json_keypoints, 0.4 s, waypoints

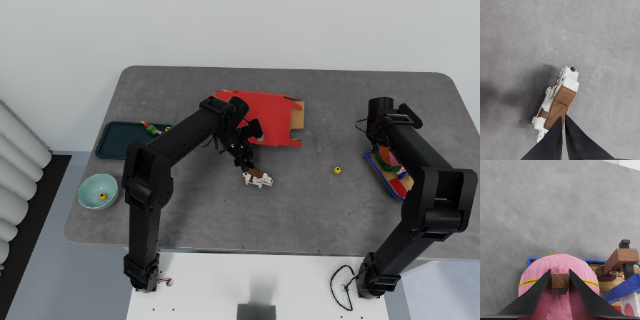R 395 -437 141, 31 -71 -64, -91 -40 0, 13. L 319 18 108, -13 -48 -87, -95 -18 25, 0. Camera -137 34 872, 53 2 -85, 3 -100 -1
{"right": {"points": [358.0, -352.6, 217.2, 410.6, -430.8, 141.0, 380.4, -444.1, 141.0]}, "left": {"points": [335.4, 75.8, 212.4, 309.8, 16.3, 110.8, 328.8, 20.0, 105.8]}}

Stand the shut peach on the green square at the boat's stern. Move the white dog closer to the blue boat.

{"right": {"points": [351.0, -351.8, 211.9, 398.5, -429.4, 133.0, 380.3, -437.8, 132.9]}, "left": {"points": [336.2, 77.0, 211.8, 309.8, 17.1, 110.7, 328.8, 20.8, 105.6]}}
